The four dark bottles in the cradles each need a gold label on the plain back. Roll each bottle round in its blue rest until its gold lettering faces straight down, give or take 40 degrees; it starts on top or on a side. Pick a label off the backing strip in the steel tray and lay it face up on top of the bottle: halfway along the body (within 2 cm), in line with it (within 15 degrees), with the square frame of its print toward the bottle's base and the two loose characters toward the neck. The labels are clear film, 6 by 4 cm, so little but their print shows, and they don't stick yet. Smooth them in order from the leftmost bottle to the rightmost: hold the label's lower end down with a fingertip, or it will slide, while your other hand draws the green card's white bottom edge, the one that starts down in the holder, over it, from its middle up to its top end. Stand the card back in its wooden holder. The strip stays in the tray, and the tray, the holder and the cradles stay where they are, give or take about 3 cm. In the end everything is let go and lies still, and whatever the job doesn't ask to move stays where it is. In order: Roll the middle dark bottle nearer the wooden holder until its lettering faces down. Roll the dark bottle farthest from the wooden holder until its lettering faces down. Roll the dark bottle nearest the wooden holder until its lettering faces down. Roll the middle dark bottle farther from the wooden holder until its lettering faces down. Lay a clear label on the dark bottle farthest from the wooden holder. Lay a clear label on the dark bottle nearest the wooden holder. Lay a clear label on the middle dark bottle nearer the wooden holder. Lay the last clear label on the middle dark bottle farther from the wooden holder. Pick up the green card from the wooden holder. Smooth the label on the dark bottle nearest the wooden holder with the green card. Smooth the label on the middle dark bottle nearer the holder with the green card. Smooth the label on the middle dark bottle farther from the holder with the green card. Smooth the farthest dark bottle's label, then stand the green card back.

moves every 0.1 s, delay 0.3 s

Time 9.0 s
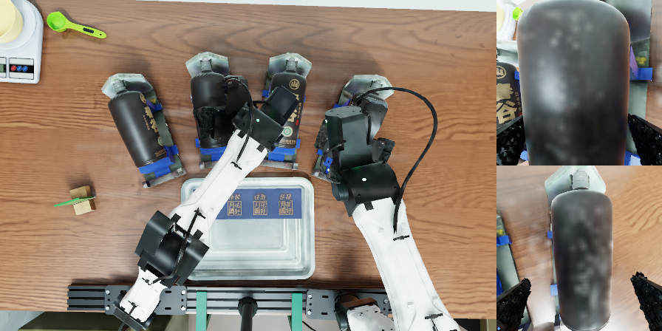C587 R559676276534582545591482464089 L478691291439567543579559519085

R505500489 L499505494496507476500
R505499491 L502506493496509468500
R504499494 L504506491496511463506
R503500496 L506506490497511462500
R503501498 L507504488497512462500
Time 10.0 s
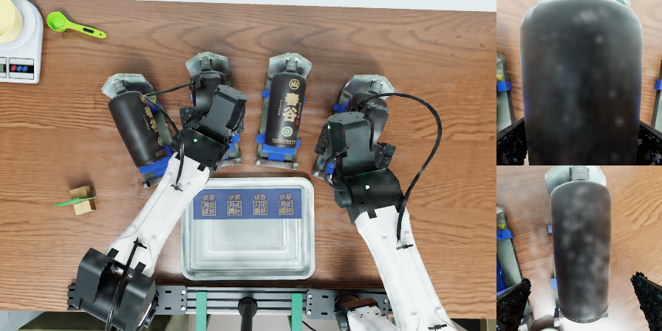C587 R559676273533583545592483465089 L479692293492585553599503510080

L505501485499509464500
L502503485498508467500
L499504487498506476500
L497506487497504483500
L497502489498502491514
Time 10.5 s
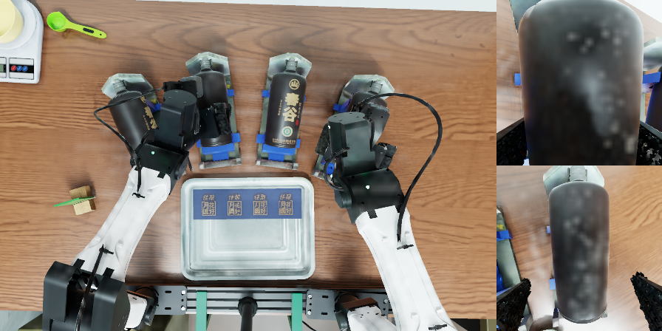C587 R560676273533583545592482464089 L481692293536575555590457499080

L496498491499501496510
L492497489500501498506
L490495485
L486488479500503498500
L482480475501503498500
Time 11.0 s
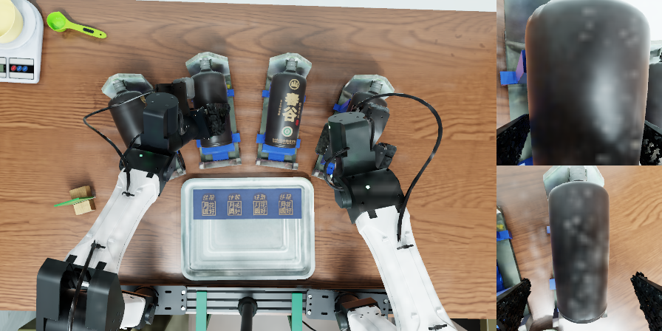C587 R560676273533583545592482464089 L481692293548569554583444497088

L479475472501503499500
L478472470502502499500
L484474477
L493475484502502499500
L499484489502503499500
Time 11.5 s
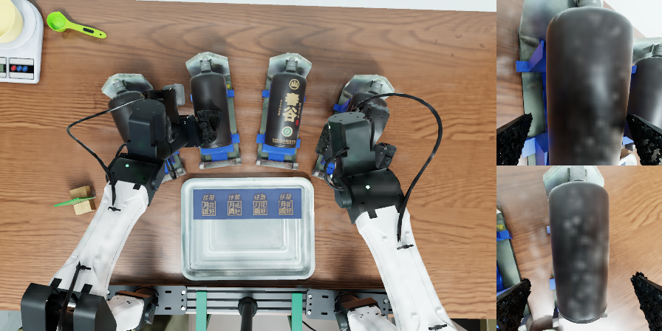C587 R560676273533583545592482464089 L475687287548569554583444499088

L500487493503503498500
L500487495504503498500
L500487495504503498500
L500487495504503498500
L500487495504503498500
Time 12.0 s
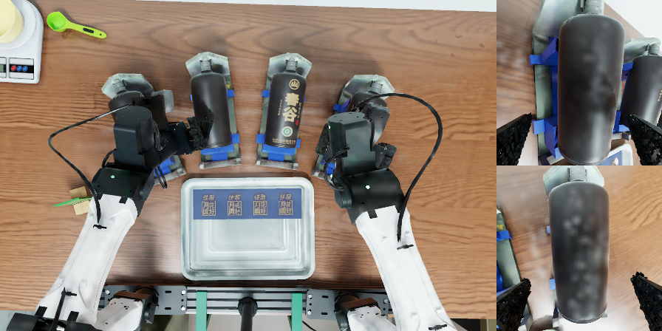C587 R560676273533583545592482464089 L472683283547571553583444501088

L500491495503503498500
L501498495
L501504496
L501504497
L500502499
hold
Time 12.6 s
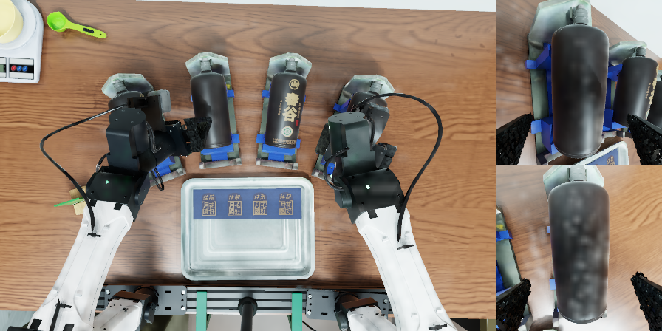C587 R560676273533583545592482464089 L472679283549568555582443497088

hold
hold
R494493500 L497490499
R488487500499500499500 L494479497
R468481506498500495500 L474463490500497499500
R448476517499500492500 L458445488503495497500
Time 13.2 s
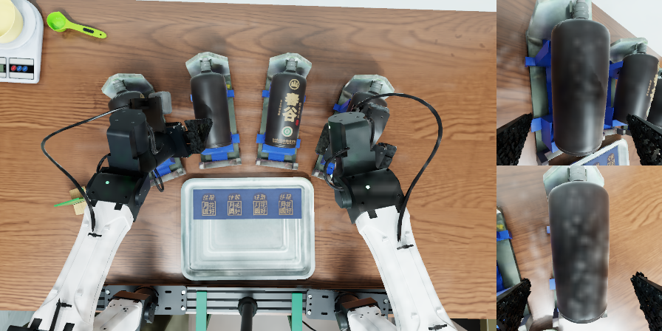C587 R560676273534583544592482464089 L472679282550568554582442497088

R436487523498499488500 L441447488507492494500
R437499523497500485500 L435459486509492493500
R441505523500500483500 L434489482507492492500
R442506524503499482500 L437514478505493491500
R445509524505498482500 L454536482503496491500
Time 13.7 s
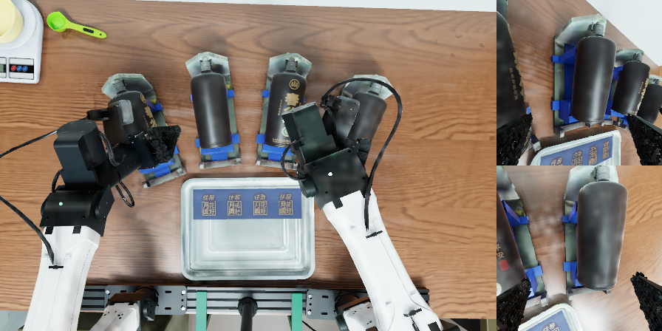C587 R544670273540584536590469470089 L454668276546568557580440507088

R447512524506497482500 L469544488503498492500
R455516522507496484500 L489539495501501494500
R461519522508495486500 L500535497498502495500
R475519517507496489500 L505519500499503497500
R485518514505497492500 L504510500499502497500
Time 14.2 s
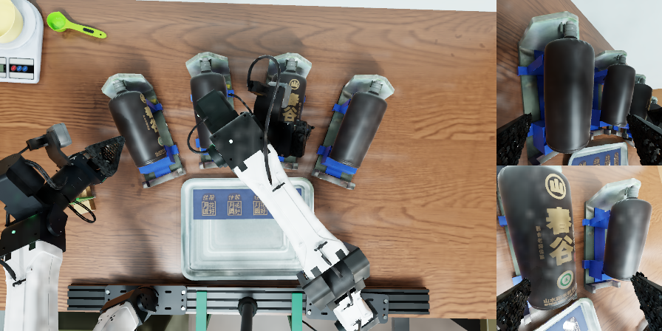C587 R521673280557574535582448477089 L429675270542558570573432513088

R493513509504498495500 L503506500498502498500
R494508506503499496500 L502506500
R495508504502499497500 L502506500
R494509504502499498500 L502506500
R494510503 L501504500
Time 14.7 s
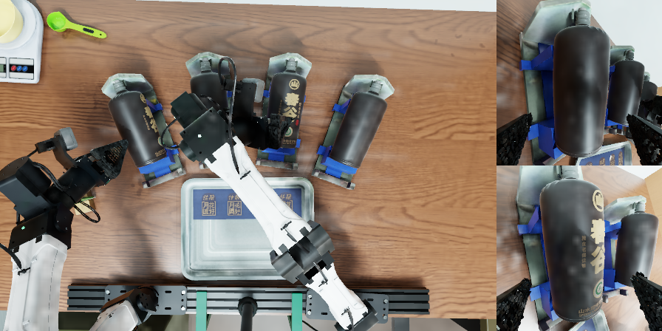C587 R514678284563567540577441477089 L429680270544557569571431511088

R495510503500499497500 L501502500
R495510502
R495508502 L500498502
R497501500 L500498502
R499496501 L499498502
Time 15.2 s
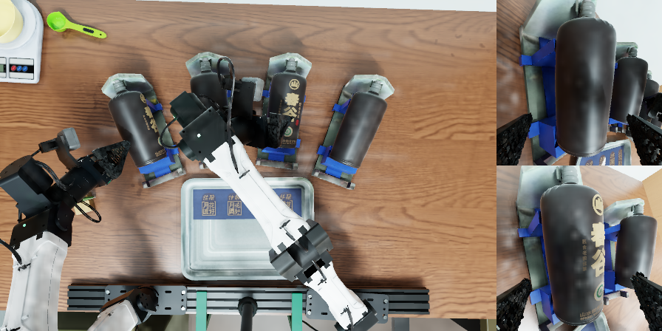C587 R514679285564565541577440476089 L429682269546558568571430512088

R500496500 L499498502
L499497502
L499497502
L499497502
L499497502
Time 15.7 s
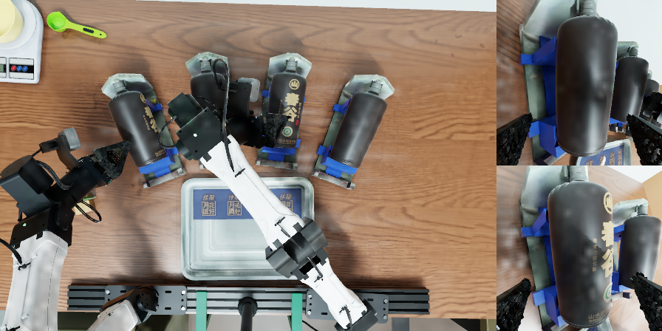C587 R513680286564565541576439477089 L429683269546558567570430512088

L500498501
hold
hold
hold
R513503501499499500500 L504496515501501501500
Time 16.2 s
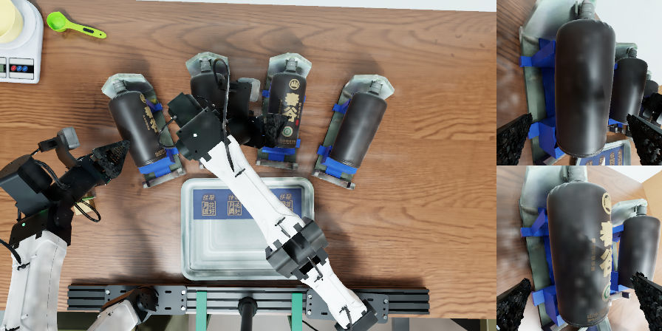C587 R513680286564565541576439477089 L429682270546558568571430512088

R526505503497499499500 L509493529502502502500
R533508505496499498500 L514505531500501500500
R536503511 L517520525497498499500
R532508512498500497500 L517526518495498496500
R528516509496500494500 L517523516496498495500
R517509510499499496500 L514518511498500494500
R509503511502500497500 L511513508499501493500
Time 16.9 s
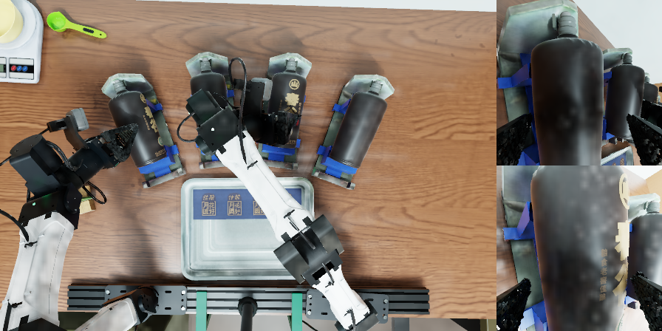C587 R521688288565565540575438477089 L434683280548556568572431506088

R506504506 L508508504500501494500
R504505503 L505505502500501496500
R505505500497499499486 L503498502501500500487
R506504497495499500486 L502494504503500504487
R506505497494497506494 L499492505502497509493
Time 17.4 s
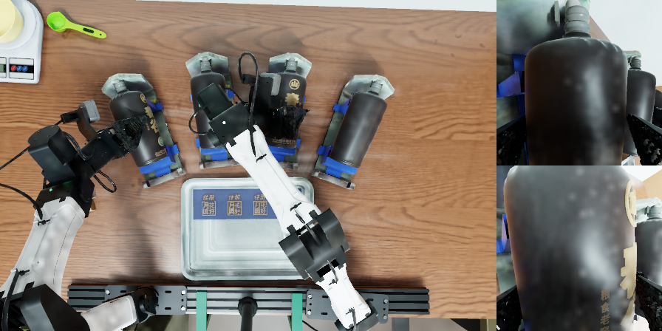C587 R524690291567563540574437476089 L437688285550554568569428506088

R505507497494495512500 L495492507500495515495
R502508495494493524500 L492492506497491525495
R498509493494490535500 L489492505494489532495
R496509492495489541506 L488494503492488536505
R493509490495487543500 L487496503491487537500
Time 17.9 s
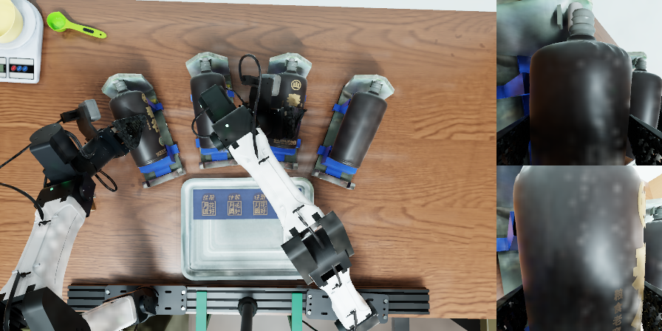C587 R524690291562566543578441478080 L436688285544559568574433510081

R492507488495487543500 L487498502491486536500
R490506487496486543500 L486500501490486536500
R490504487497487544500 L486499500491485536500
R489503486497487545500 L486498500491485536500
R489500485497488545500 L487496500491485536500
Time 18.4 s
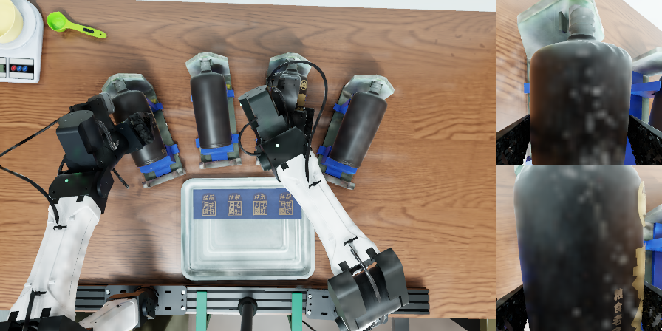C587 R523691292518583553598488485080 L436688285509580560592470526081

R490499485498488545500 L488494499492485536500
R493504484497489541500 L489493500493486536500
R496509484496490537500 L490493500494487536500
R499508485496493527500 L492492500495487535500
R502509487496495518500 L493491500496488535500
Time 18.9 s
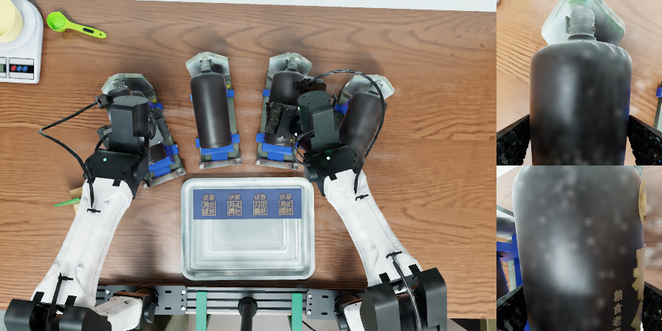C587 R522691293467575557591541498081 L435688284467583546592516537081

R501500494500497508514 L495492501496489533500
R501491502504499501510 L497493501496491531500
R512485499505503489506 L497495503498494524500
R522479496505507479500 L497496502499496518500
R524478495503512463500 L497498497498499509514
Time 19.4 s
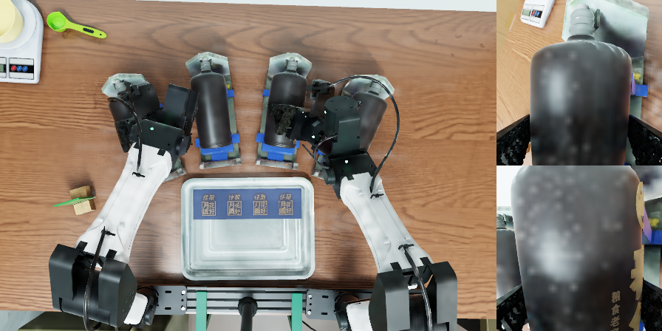C587 R522690292447563556578562504086 L435688284432567529572556540081

R525482498501516450500 L497501493496501504509
R519482503502518444500 L501501491498504494506
R514480506503519443500 L505501490500505487500
R508486510504518444500 L512490486505508476500
R505491512505517445500 L520483484509511466500
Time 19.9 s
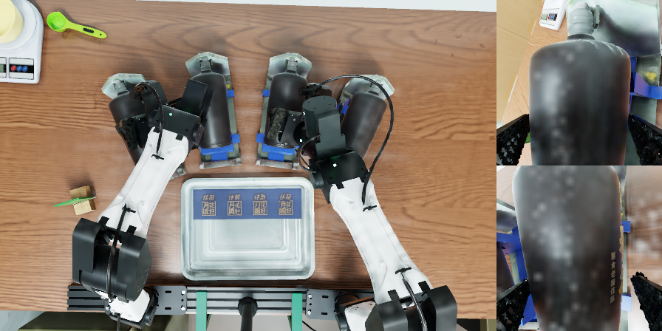C587 R524687287479582553595530491089 L435689284423560524564567538088

R505497515505514450500 L519474479511511465500
R504500517505511454500 L514469475511510468500
R513506520504509467500 L505479475506505479500
R520512523504507478500 L499490478502502487500
R517506513501503491486 L497503484499500494500
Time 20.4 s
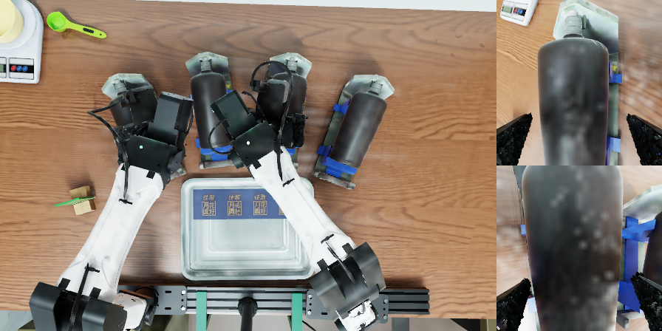C587 R522687287548576543587455481089 L441681280452578540587534536088

R513501503498501498486 L495508486497499498500
R506501499496498507494 L495507489
R503504497495496514495 L494505490
R500505496495493526495 L493504490499498502500
R497506494495490536495 L492504490499498502500
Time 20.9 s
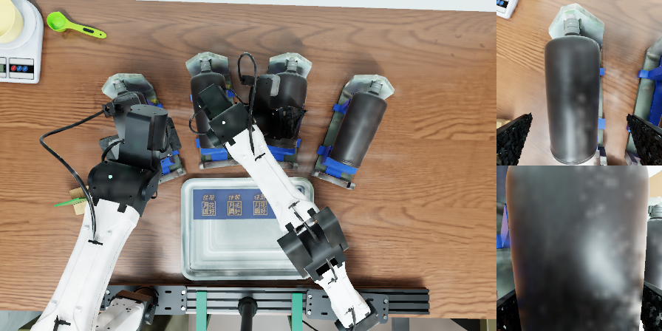C587 R525691291567563540573436478081 L443675277468583545593517534088

R495506493496489541505 L493502493499498502500
R493505491496488543500 L494500496
R492504489497487543500 L496499498
R491502488497487543500 L497499498
R491500487498488543500 L498500499
